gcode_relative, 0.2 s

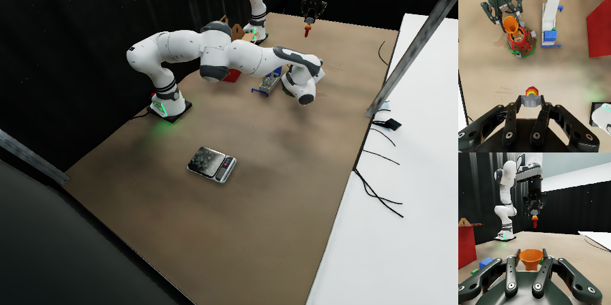R 550 41 174, -35 94 0, 94 35 0, 57. L 469 267 299, 0 0 -100, -100 -1 0, 49. Camera 811 -1087 771, -37 48 -80, 84 54 -6

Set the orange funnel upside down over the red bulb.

T1 G91 G1 X-0.6 Y0.2 Z22.2 A-0.3 B0.6 C0.1 S16.6
T2 G91 G1 X0.0 Y0.0 Z0.0 A0.0 B0.0 C0.0 S8.5
